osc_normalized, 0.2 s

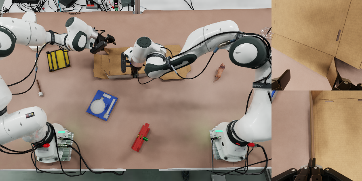R 390 46 48, -1 21 -98, 100 3 -1, 4. L 610 205 48, 13 -50 -86, -25 82 -51, 89. Camera -91 14 1037, 34 1 -94, 0 -100 -1

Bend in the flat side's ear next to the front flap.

[0.000, 0.000, 0.000, 0.000, 0.000, 0.000, 1.00, -0.011, -0.056, 0.038, 0.000, 0.000, 0.000, -1.00]
